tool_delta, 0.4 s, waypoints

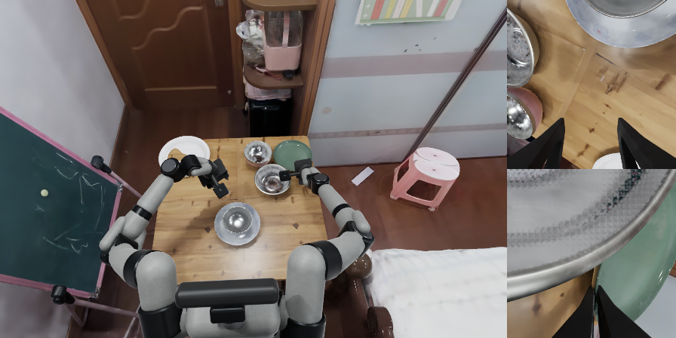R 192 1121 749, -14 78 61, -17 -62 76, 3. L -130 994 616, 30 94 15, -83 34 -43, 44. Camera 1148, -1 83 56, 100 1 0

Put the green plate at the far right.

R499499500500500500526 L500501501500500500501
